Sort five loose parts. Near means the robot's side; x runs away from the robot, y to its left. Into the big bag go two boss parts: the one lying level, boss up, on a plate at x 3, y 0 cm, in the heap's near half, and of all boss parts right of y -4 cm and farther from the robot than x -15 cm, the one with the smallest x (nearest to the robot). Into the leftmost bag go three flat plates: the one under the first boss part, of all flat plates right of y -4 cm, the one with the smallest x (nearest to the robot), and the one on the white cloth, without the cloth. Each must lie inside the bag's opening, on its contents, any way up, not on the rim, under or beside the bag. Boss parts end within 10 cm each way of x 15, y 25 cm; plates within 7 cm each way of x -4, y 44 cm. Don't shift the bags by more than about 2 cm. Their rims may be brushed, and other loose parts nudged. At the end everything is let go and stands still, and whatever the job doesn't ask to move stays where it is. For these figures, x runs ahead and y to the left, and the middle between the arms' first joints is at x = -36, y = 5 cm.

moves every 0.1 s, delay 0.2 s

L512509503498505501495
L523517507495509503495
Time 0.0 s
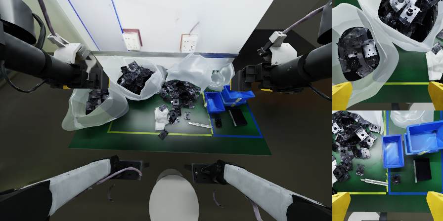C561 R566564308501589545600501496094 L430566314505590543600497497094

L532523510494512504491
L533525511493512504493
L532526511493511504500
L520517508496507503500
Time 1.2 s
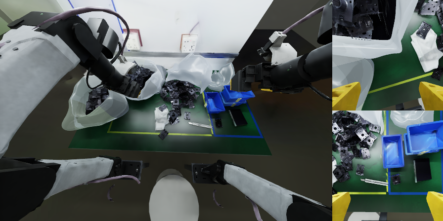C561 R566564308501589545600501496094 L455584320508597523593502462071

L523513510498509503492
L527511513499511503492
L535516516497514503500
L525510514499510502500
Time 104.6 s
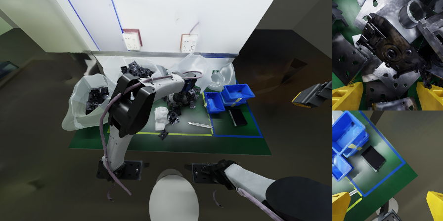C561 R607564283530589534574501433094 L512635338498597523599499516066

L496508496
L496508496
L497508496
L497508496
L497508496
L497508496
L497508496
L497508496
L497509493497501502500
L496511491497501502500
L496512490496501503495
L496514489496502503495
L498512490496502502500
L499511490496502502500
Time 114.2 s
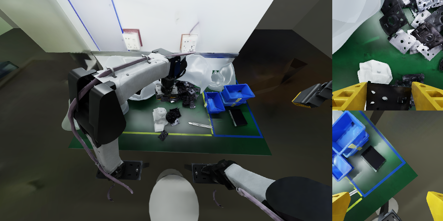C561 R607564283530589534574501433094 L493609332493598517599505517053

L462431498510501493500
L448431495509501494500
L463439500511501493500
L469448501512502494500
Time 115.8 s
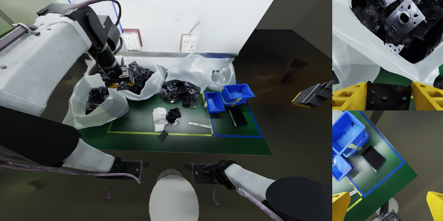C561 R607564283530589534574501433094 L446586332495598518598501522053

L467479496507504499500
L460479497507503499500
L470479498508503499500
L471480499507504499500
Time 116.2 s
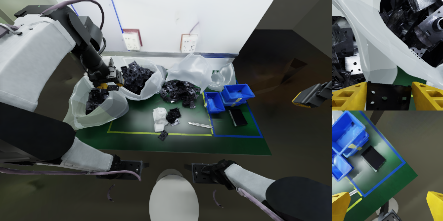C561 R607564283530589534574501433094 L433586332495598517598501522053

L468481501507504499500
L460482503507503500500
L470482504507503500500
L472485504507504500500
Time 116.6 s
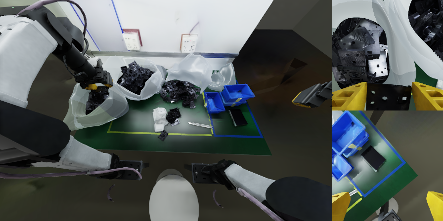C561 R607564283530589534574501433094 L421586330496599516597500523053

L472487505507504500500
L470488505507503501500
L474487507508503501500
L484488507509503501500
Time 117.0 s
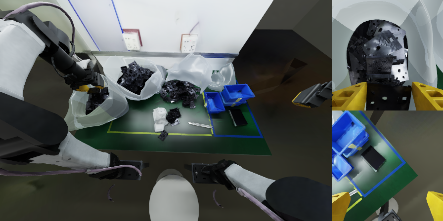C561 R607564283530589534574501433094 L409589330498599514597499523053

L490489507509503502500
L494492505508502501500
L497496501505501500500
L496494500505501500500
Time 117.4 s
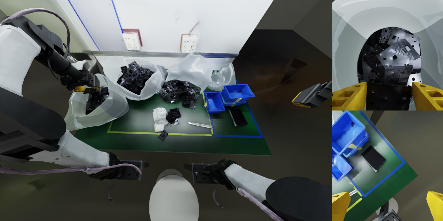C561 R607564283530589534574501433094 L403591332497599517598499522053

L497492501506501501500
L498493500506501501500
L499493500505501501500
L499493499505500501500
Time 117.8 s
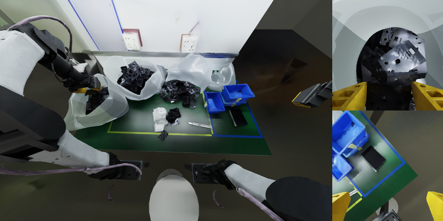C561 R607564283530589534574501433094 L403594332497599517598499521053

L499494499505500500500
L499493498504500500515
L500493498503500500515
L499491499504500500508
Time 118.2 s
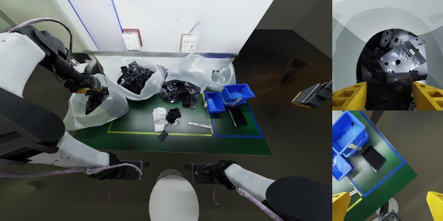C561 R607564283530589534574501433094 L403594332497598518598499521053

L498489500504500501500
L499489500504500501500
L498489500504500501500
L498489501504500501500
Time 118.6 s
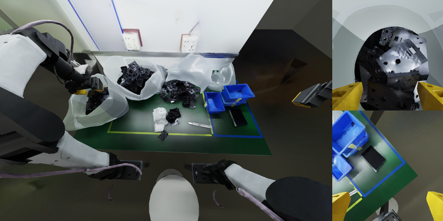C561 R607564283530589534574501433094 L403595331497598518598499521067

L498489500504500501500
L498489500504500501500
L498489500504500501500
L498489500504500501500
L498489501504500501500
L499489501504500501500
L499489500504500501500
L498489500504500501500
L499489500504500501500
L499489501504500501500
L499489501504500501500
L499489501504500501500
L499467498508500503500
L500446496513500504500
L509431489515500505500
L518423485517500505500
L529436481515500504500
L534452482513500503500
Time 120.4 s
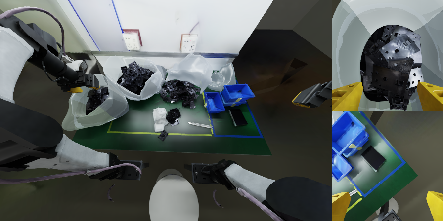C561 R607564283530589534574501433094 L403586328496597522598499522067

L536465483510499501500
L534476480506498500500
L530483481504497500500
L525486482503497500500
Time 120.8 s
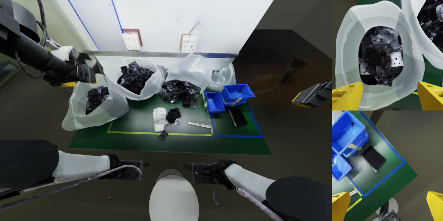C561 R607564283530589534574501433094 L413572323494594534598499520067

L519487484503497501500
L515489486503497501500
L512490488503497501500
L510491488503497501500
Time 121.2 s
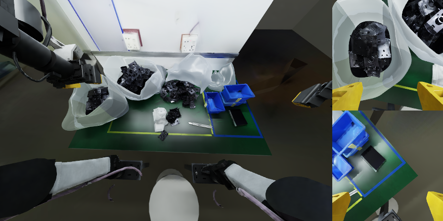C561 R607564283530589534574501433094 L421569319495593536598497520067

L509492489503497502500
L509491489503498502500
L508491490503498502500
L508491490503498501500
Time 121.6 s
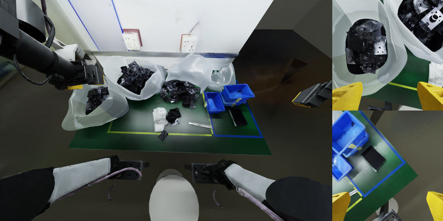C561 R607564283530589534574501433094 L425568317495593537598497520067

L506492491502498501500
L504493492502498501500
L502494493502498502500
L501494494502498502500
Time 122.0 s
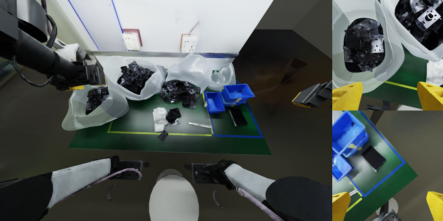C561 R607564283530589534574501433094 L427567316495592538598497521067

L501494494
L501493495
L501493495
L501493495
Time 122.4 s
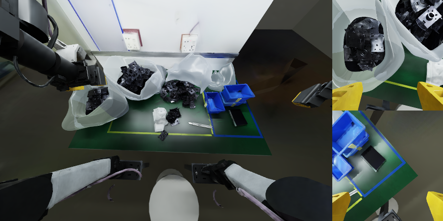C561 R607564283530589534574501433094 L427567315494592538598497522067

L501493495
L501493495
L501493495
L501493495
L501494495
L500496496
L500498498
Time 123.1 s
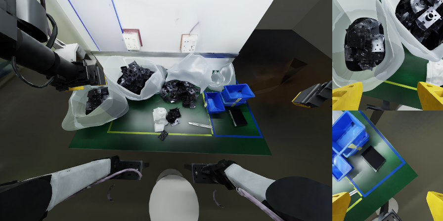C561 R607564283530589534574501433094 L427566315493592539597498522067

hold
hold
hold
hold
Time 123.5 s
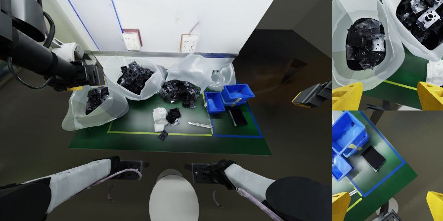C561 R607564283530589534574501433094 L427566314493592540597498523067

hold
hold
hold
hold
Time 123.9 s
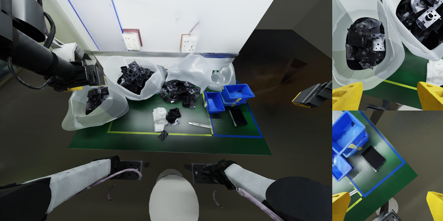C561 R607564283530589534574501433094 L427566314493592539597498523067

hold
hold
hold
hold
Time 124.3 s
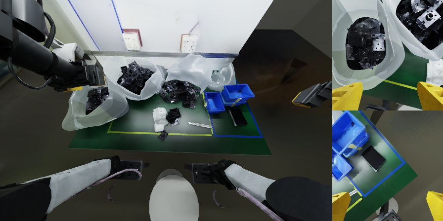C561 R607564283530589534574501433094 L427566314493592539597498523067

hold
hold
hold
hold
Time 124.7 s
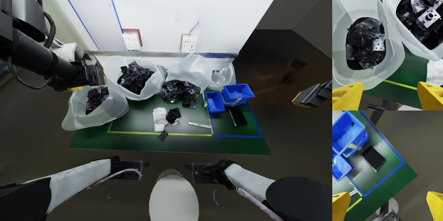C561 R607564283530589534574501433094 L427566314493592539597498523067

done
